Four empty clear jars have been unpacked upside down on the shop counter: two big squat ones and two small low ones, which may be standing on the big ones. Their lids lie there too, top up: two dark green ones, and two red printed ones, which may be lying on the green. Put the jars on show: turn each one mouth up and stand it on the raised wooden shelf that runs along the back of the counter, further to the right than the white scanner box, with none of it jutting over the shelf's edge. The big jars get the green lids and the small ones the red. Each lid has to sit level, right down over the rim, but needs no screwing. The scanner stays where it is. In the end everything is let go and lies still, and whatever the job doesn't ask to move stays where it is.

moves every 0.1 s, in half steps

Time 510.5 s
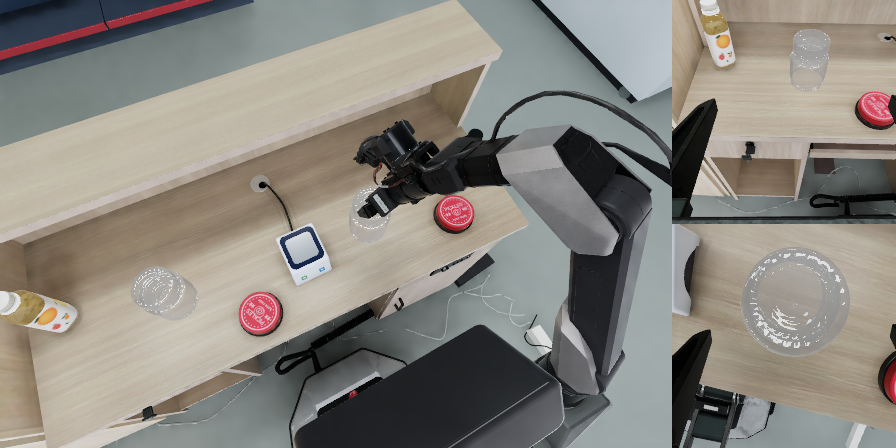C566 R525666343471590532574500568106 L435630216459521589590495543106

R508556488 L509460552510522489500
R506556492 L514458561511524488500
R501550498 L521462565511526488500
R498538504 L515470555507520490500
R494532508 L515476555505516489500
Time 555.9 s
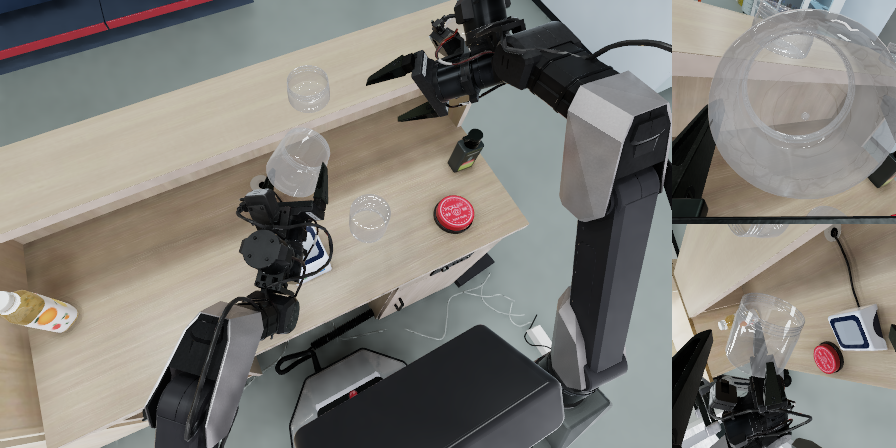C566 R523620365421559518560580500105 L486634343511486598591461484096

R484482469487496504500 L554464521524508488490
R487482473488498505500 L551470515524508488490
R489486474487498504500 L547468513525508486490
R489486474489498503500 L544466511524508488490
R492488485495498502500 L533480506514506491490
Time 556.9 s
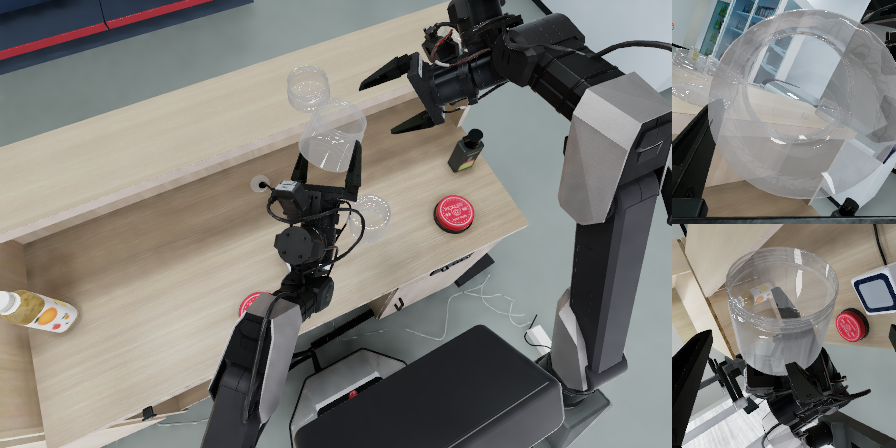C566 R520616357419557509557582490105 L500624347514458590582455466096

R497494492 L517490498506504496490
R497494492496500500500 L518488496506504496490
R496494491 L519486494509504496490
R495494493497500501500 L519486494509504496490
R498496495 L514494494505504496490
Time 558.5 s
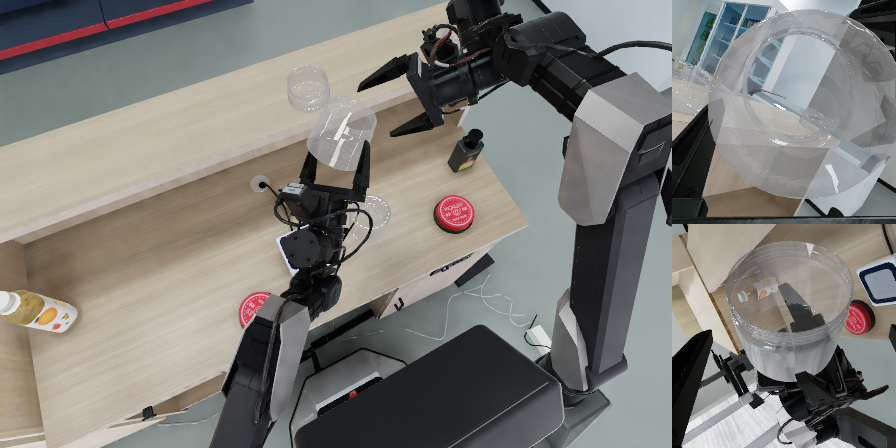C566 R519615356418557507556582487105 L504623347515452586580454460096

R477510488
R457520478
R446530474
R441534474
R446536479
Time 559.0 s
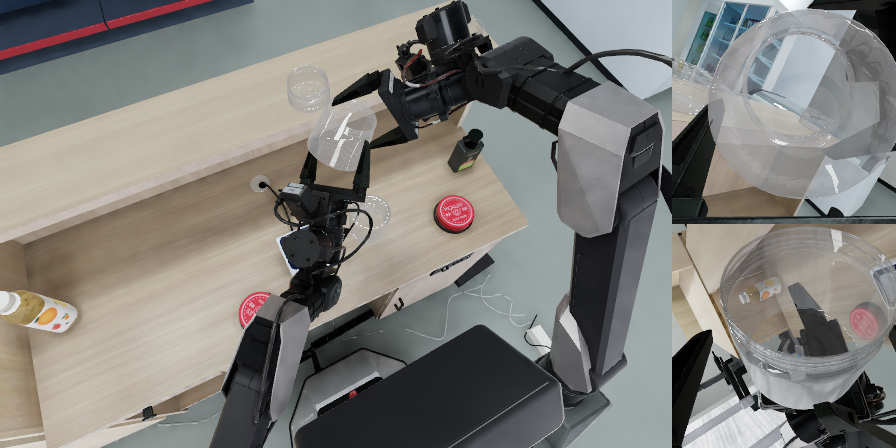C566 R508619351418557507555582487105 L504623347515452586580454461096

R462530487
R472522493
R487514498
R496508500
R499506502500500500460
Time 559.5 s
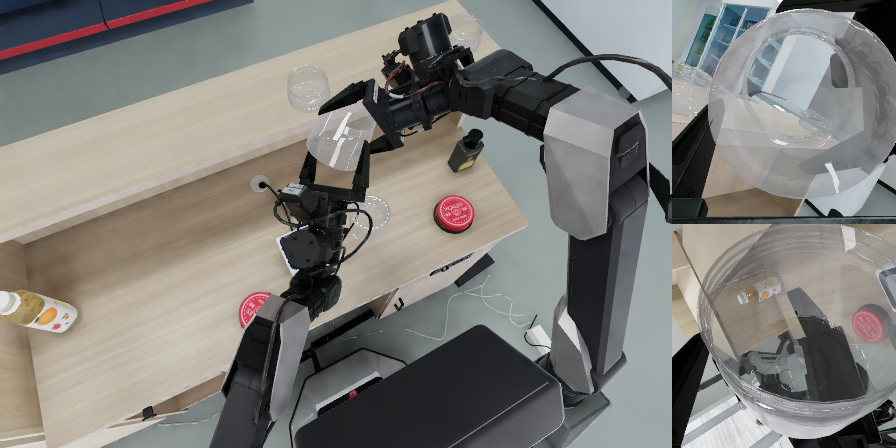C566 R504622350418557507556582487101 L503622346515451586580454460096

R499506502500500500460
R497504501500498500460
R499502502502498501460
R497504501499500502460
R497504501
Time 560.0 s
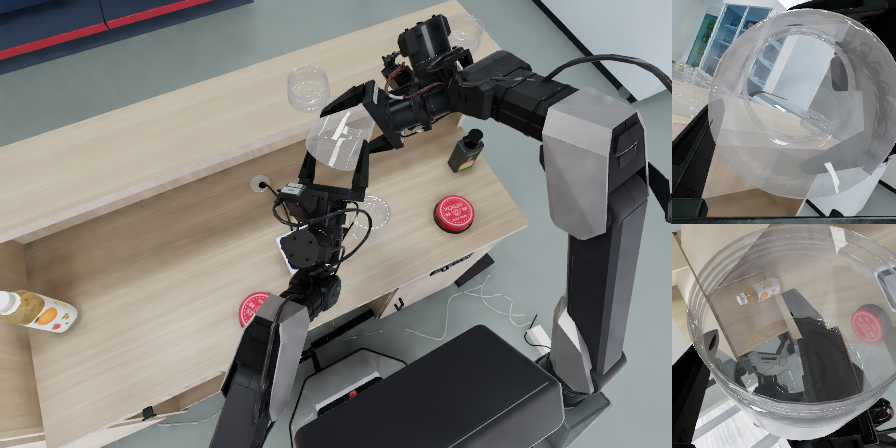C566 R504623350418557507556582487097 L503622347515452586580455461096

hold
L503498499500500500514
L503498499500500500511
L503498499500500500509
hold
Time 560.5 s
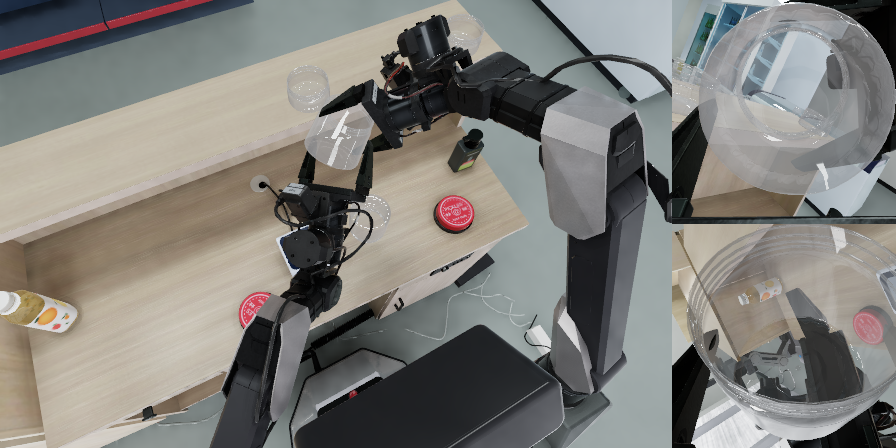C566 R503623351417556507555583488097 L504622346515452586580454460106

hold
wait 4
R504498509
R508496520
R514494539503500499490 L502496496
R522494554505500498490 L506492492500502500500
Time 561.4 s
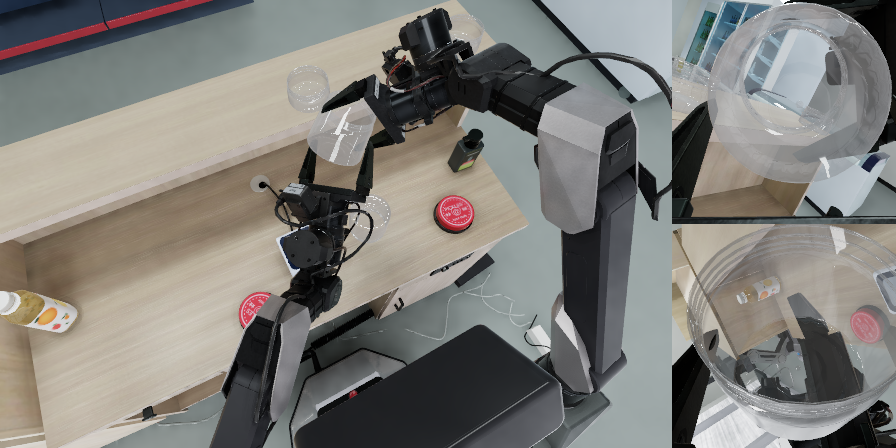C566 R505622354418557506556582488097 L504623346516453587580454460106

R522500558513502496490 L516482481501506498500
R518506557519502494490 L521474472504506497500
R512510551530502490490 L528466467505512498500
R511514548536502487490 L536462465505518498500
R507510535537500485490 L521476477504522502500
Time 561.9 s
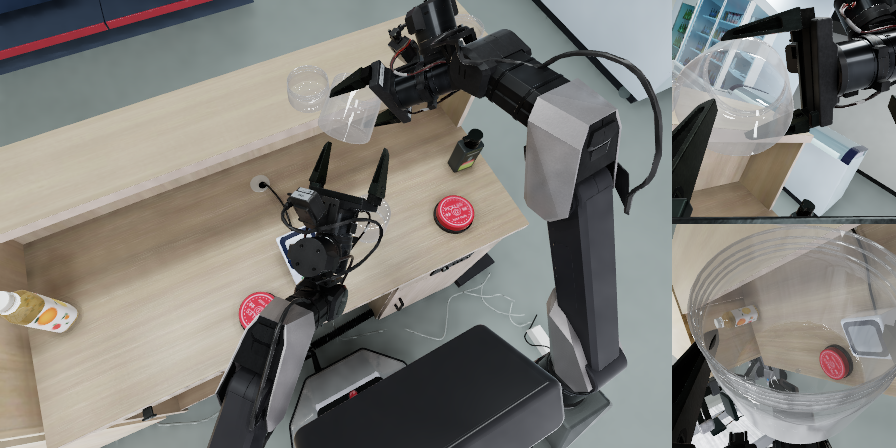C566 R508624365423561519563578506097 L511618340525451584575455451106

R507506530537500485490 L512488486503524504500
R506500528537500485490 L502500496502524505500
R509496527537500485490 L495506502502524505500
R509494527535500484490 L491510504502526505500
R510494525535500484490 L492512503499526506500
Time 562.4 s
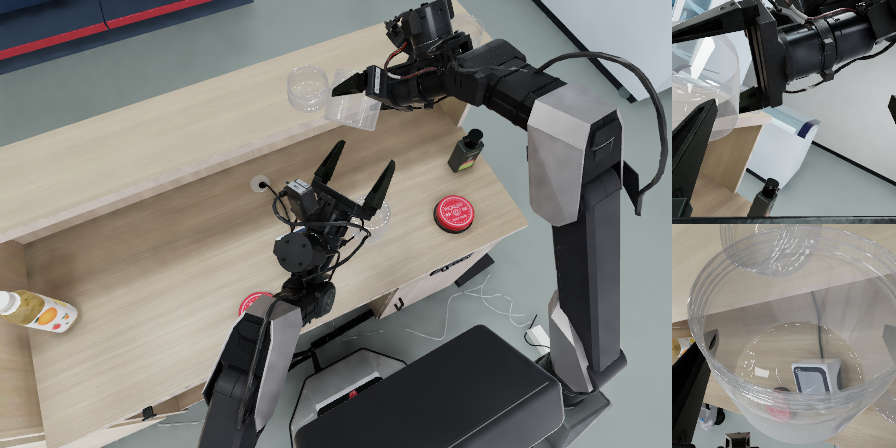C566 R510626373432563538573562529097 L514618338546451573562459433106

R510492525536500483490 L490512502499526506500
R511492526534502482490 L491516500498526508500
R511490526534502482490 L487516498496524507500
R514488525534502482490 L487518495496524507500
R513490531534502482490 L486518493496526507500
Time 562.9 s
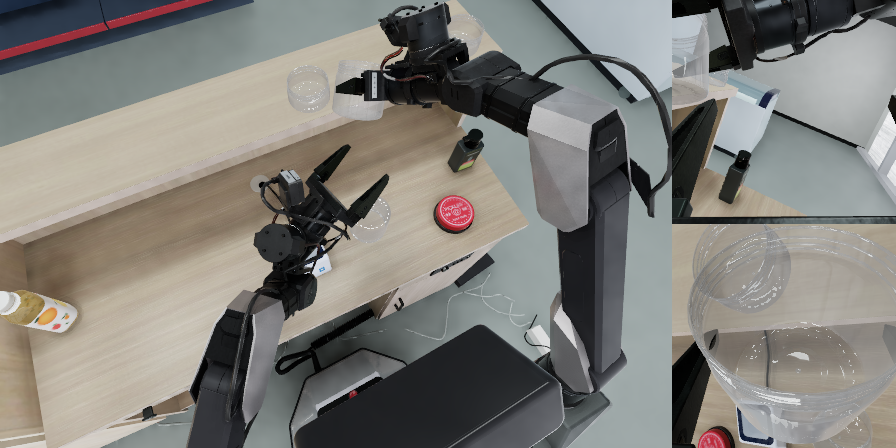C566 R513625379442560555581540542097 L514621336564455562547460421106

R510490537536502483490 L485520494495526506500
R507494548536504487490 L481520493494524508500
R505500556535504489490 L480520490494524508500
R508504563537506490490 L480524487491526509500
R509514561533508488490 L479522489492524507500
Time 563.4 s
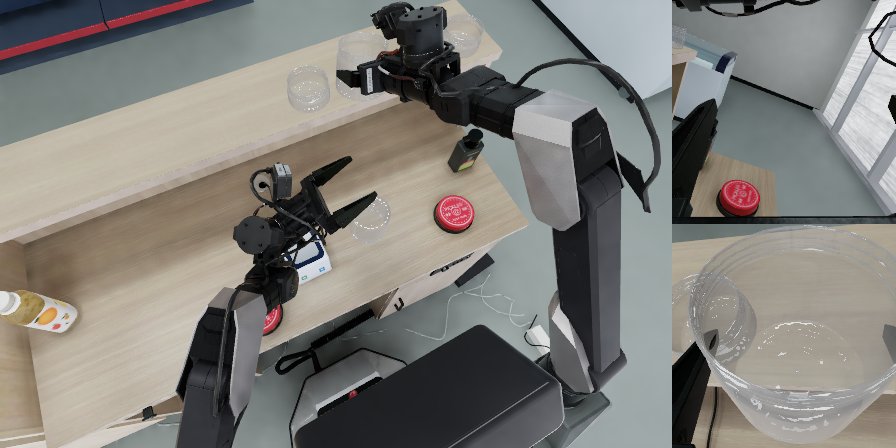C566 R514622392450544575586513549097 L512626332582463544527458413106

R510514541520506492490 L482512495495512504500
R505516534513504496490 L482510495495510504500
R505514534516504495490 L487516491493514505500
R507512535516506495490 L481516493495512506500
R507512522508504497490 L483510498496506503500
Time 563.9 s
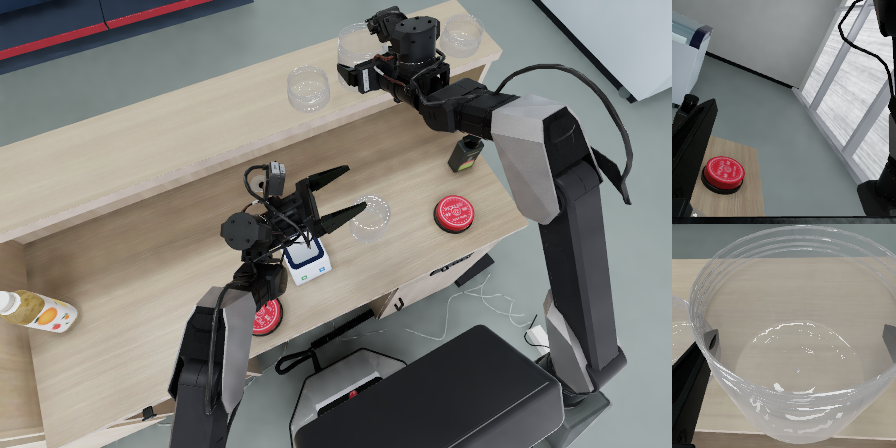C566 R515625399454535581588503548097 L510629329588468535519456412106

R505516516 L487508498496506503500
R503514515503502499490 L491506495498506504500
R503510515505504498490 L487506498496506503500
R502508514 L487506498496504503500
R503508513 L489506499499504502500
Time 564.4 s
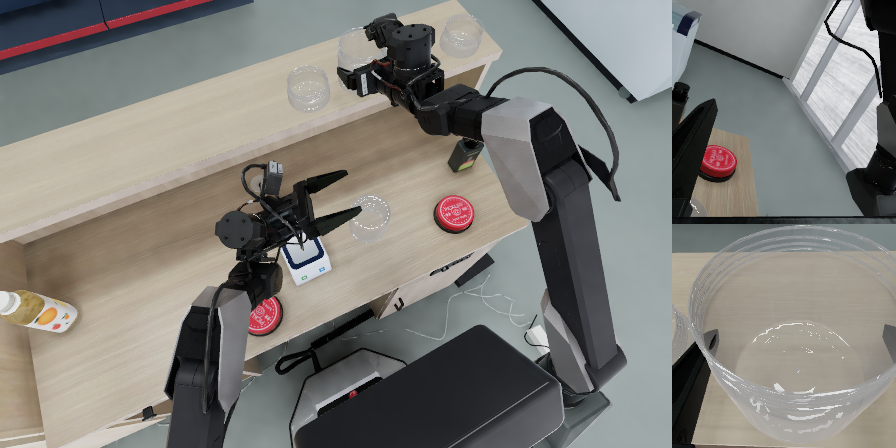C566 R515629401456535583588501547097 L509630328591471531514453413106

R502508510 L489506499497504501500
R503510508 L487506498497504501500
R504510506 L488506501
R504508506 L492504503
R506506505501502498514 L495502502
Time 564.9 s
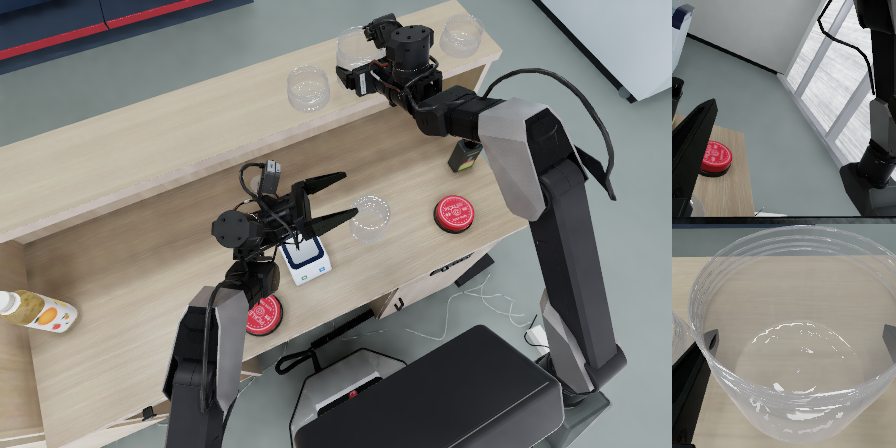C566 R514629402455533583588501547097 L508630327591471529512452413106

R506508505499502497510 L495502502
R504506505499502497508 L495502502
R506502505 L495502502
R504498505 L495502502
R504496502
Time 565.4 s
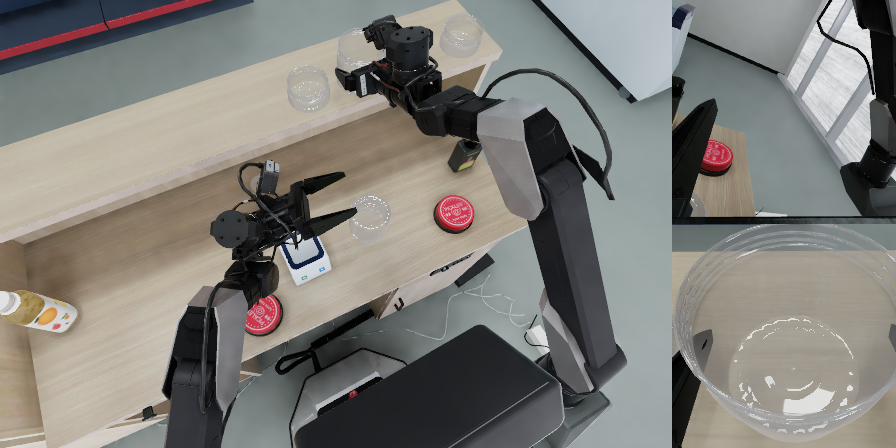C566 R515630403456534583589500546105 L507631327591471529513452413106

hold
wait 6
R505496491
R508492484
R517478462
R527468444
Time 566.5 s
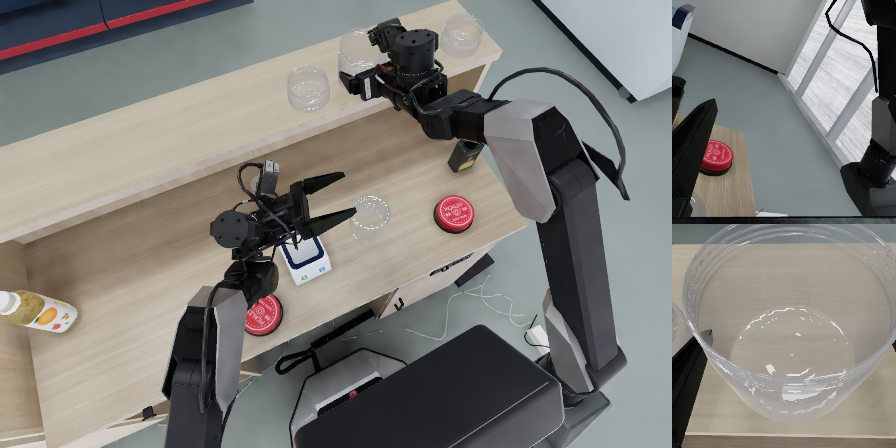C566 R518630399457535583589500546105 L507631327591471529513452413106

R519470458
R516482452498496499500
R516500438493496496500
R511510447491496495500
R500520457489494495500
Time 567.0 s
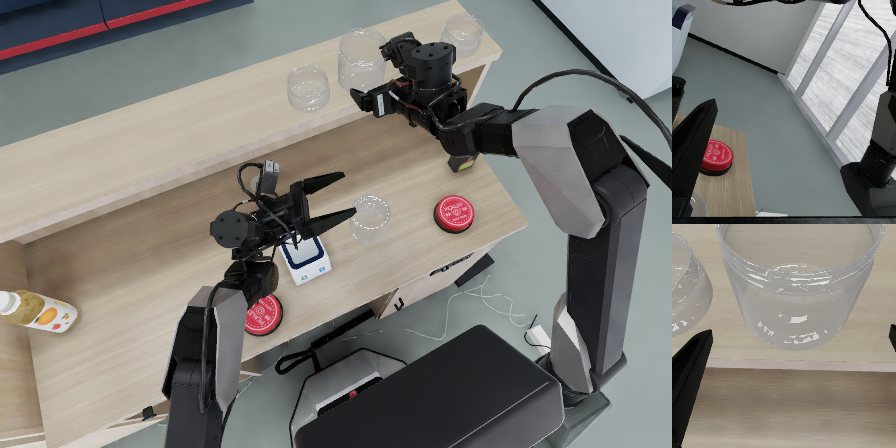C566 R522629388457540581588499547105 L507631327591471529513452413106

R497544458484494492500
R493556456482494491500
R492562455480492490500
R492564455481492488500
R492570453480492487500
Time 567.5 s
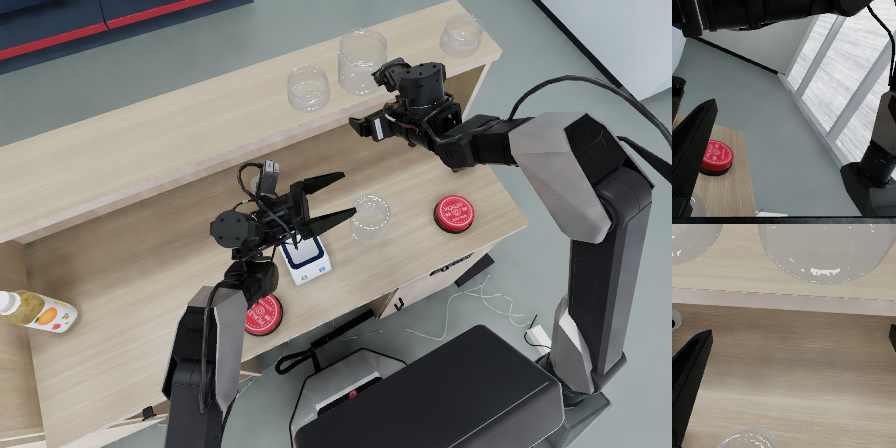C566 R521640378457553573586498551105 L507631327591471529513452413106

R494546468486494493500
R495548466485494490500
R497556458483492489500
R494566445480490487500
R497548462484494492500
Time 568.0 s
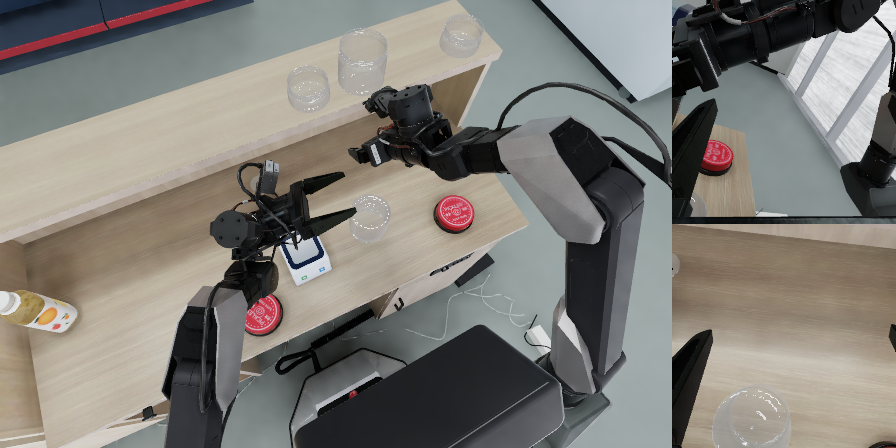C566 R521651371459565564583498555105 L507631327591471529513452413106

R498546461484494492500
R501550454483492489500
R502562440480490487500
R500542460487492491500
R503542459485492490500
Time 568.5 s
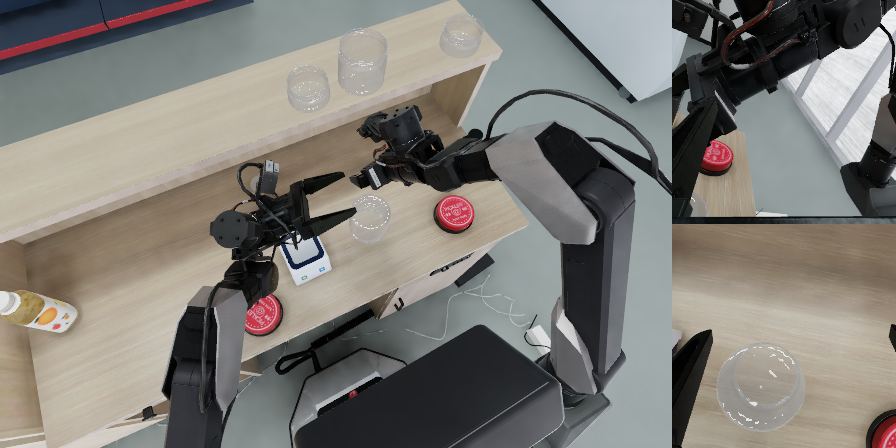C566 R521663361463576553580498560105 L507631327591471529513452413106

R506546449481492488500
R507554438480492487500
R505540455486494493500
R506532462488494494500
R507528465488494492500
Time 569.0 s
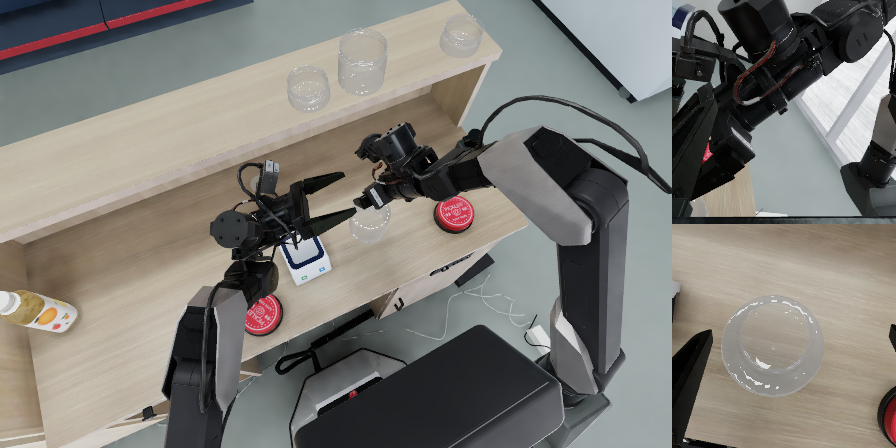C566 R523671351467584542577498564105 L507631327591471529513452413106

R505528464488494492500
R505524469489496495500
R505520473491496495500
R502516479493496496500
R501514480493498496500
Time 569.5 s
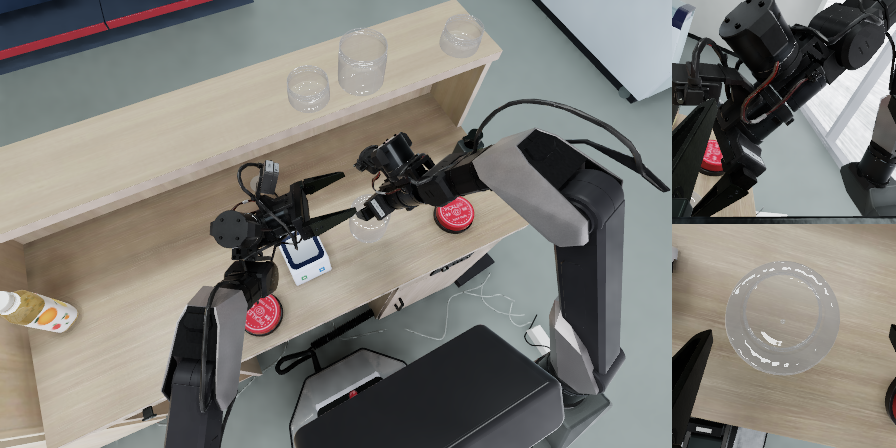C566 R525675346470588536575498566105 L507631327591471529513452413106

R501514480493498496500
R503514481495496497500
R503514481495498497500
R502512483
R498506490
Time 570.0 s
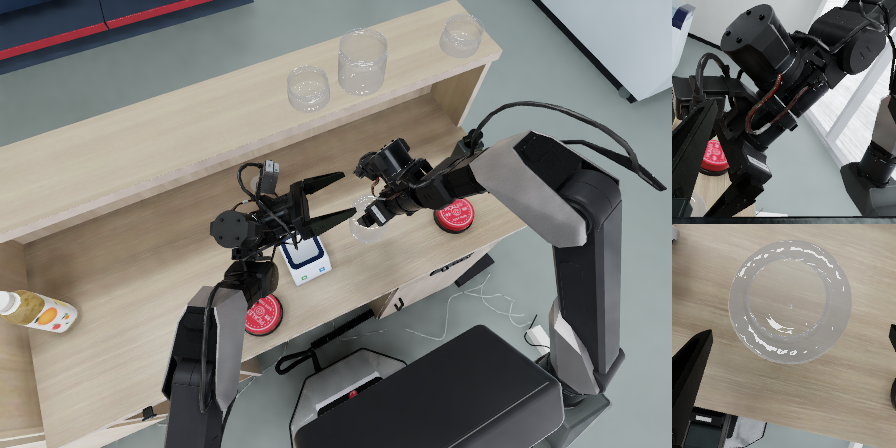C566 R525677343472590533574499567105 L507631327591471529513452413106

R499506493
R500504496
R500504496
R500504496
R500504496
R499502497
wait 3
R499510497
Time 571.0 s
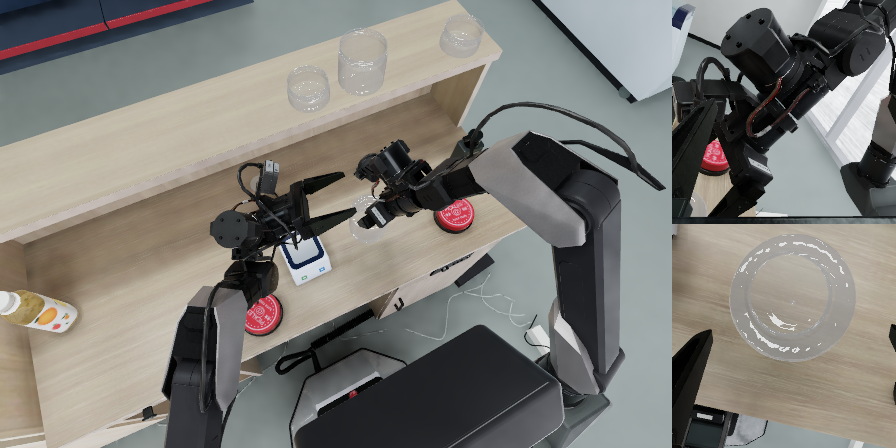C566 R525678343472590532574499567105 L507631327591471529513452413106

R500518496
R505538491
R507550490
R502558496
R492556507
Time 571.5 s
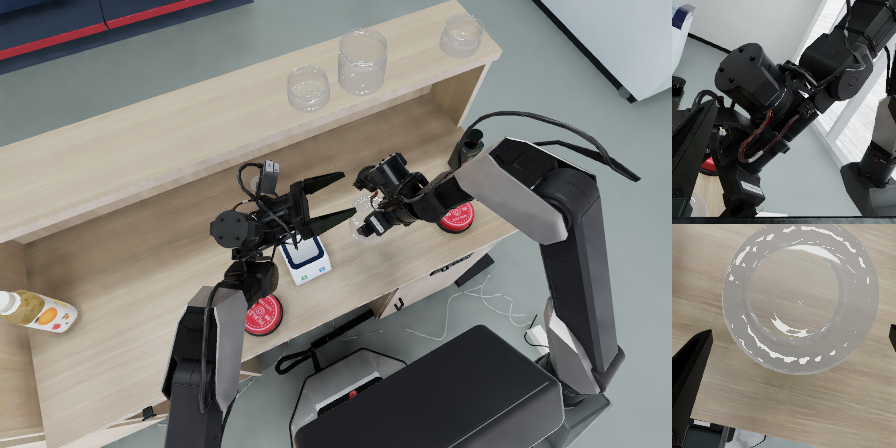C566 R525687342472590532574499567105 L507631327591471529513452413106

R486548515
R483540520
R485524520
R490516515
R495506511
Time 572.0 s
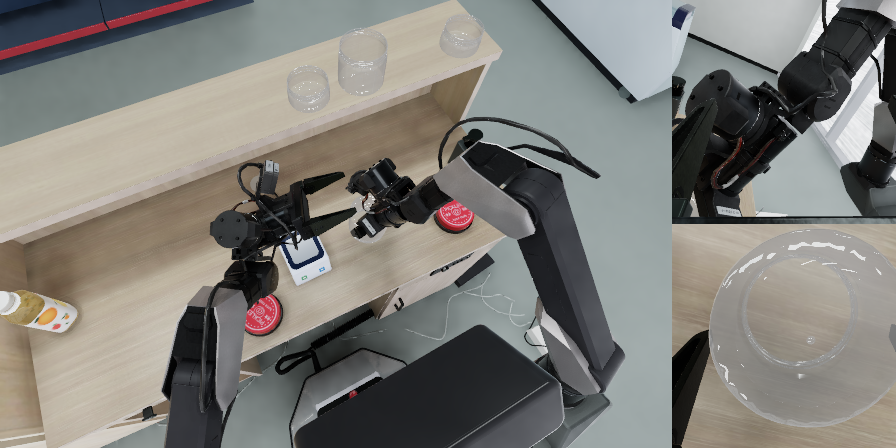C566 R522694344472591531574500567105 L507631327591471529513452413106

R498500508
R499498506502500501460
R500498504502500501460
R500498504500500500460
R500498504500500500460
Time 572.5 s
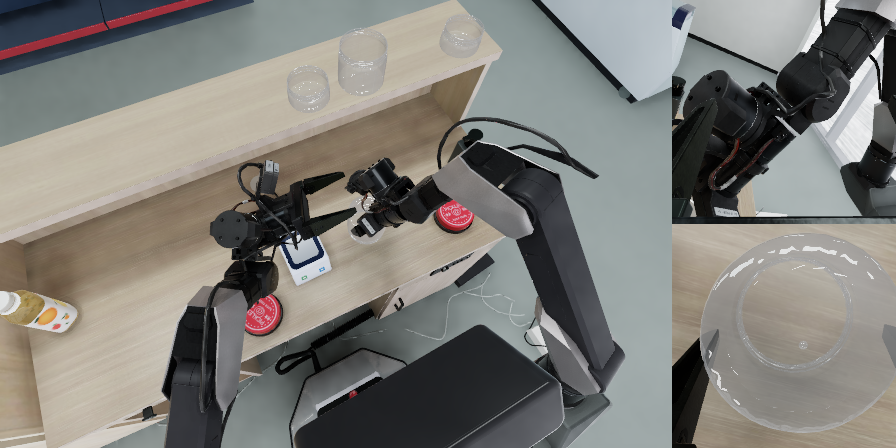C566 R522694344472591531574500567097 L507631327591471529513452413106

R502498505502500501460
hold
hold
R500488500
R500478500
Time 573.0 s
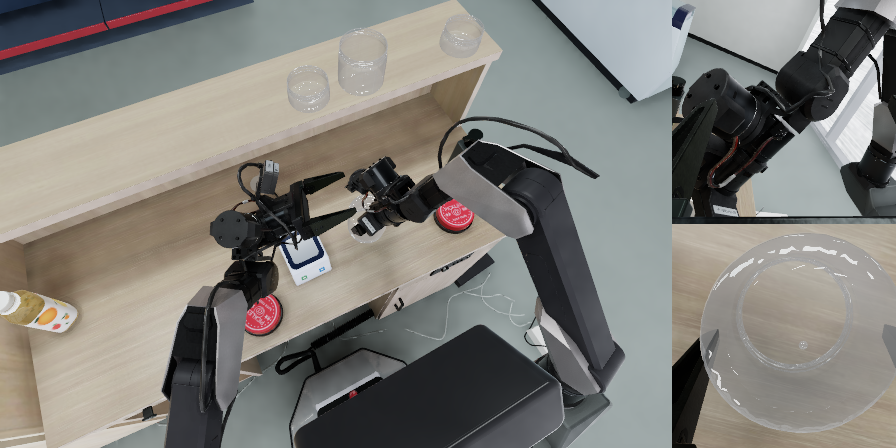C566 R522694345472591531574500567097 L507631327591471529513452413106

R500452500495500504490
R495430504495502511490
R495412509492504520490
R497406510487506529490
R504404506484506532490
